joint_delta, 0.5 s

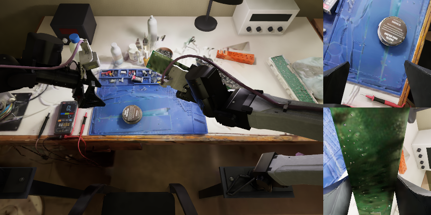R joints 52 74 42 -5 36 -36, 295 -246 140, 86 13 -49, 49 -42 76, 59. L joints -44 92 62 -13 25 13, 261 96 124, 20 -77 -61, -94 -33 12, 86. Camera -77 -108 628, 49 -1 -87, 0 -100 1

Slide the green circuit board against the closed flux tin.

R597626453743622335484 L560446444565615528501
